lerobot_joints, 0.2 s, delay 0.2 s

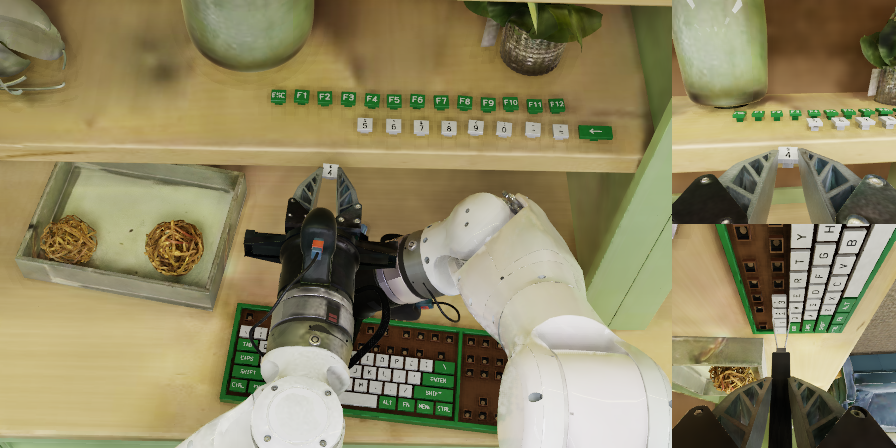R joints -162 86 95 -56 -53 20 -56, 565 17 121, 10 72 -68, -99 14 1, 15. L joints 51 -83 -44 -115 -51 45 68, 581 -24 360, 99 -8 -10, -8 -100 -1, 14. Camera 9 -17 1196, 53 -1 -85, 0 -100 2
{"right_j1.pos": -162.1, "right_j2.pos": 86.3, "right_j3.pos": 95.4, "right_j4.pos": -56.3, "right_j5.pos": -52.5, "right_j6.pos": 19.8, "right_j7.pos": -55.5, "right_grip.pos": 17, "left_j1.pos": 51.4, "left_j2.pos": -83.3, "left_j3.pos": -43.9, "left_j4.pos": -115.0, "left_j5.pos": -50.8, "left_j6.pos": 45.2, "left_j7.pos": 68.0, "left_grip.pos": 17}

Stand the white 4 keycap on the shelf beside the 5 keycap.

{"right_j1.pos": -162.9, "right_j2.pos": 86.7, "right_j3.pos": 95.5, "right_j4.pos": -55.7, "right_j5.pos": -52.5, "right_j6.pos": 20.0, "right_j7.pos": -55.1, "right_grip.pos": 0, "left_j1.pos": 43.8, "left_j2.pos": -87.1, "left_j3.pos": -45.2, "left_j4.pos": -105.3, "left_j5.pos": -55.8, "left_j6.pos": 44.8, "left_j7.pos": 69.7, "left_grip.pos": 0}
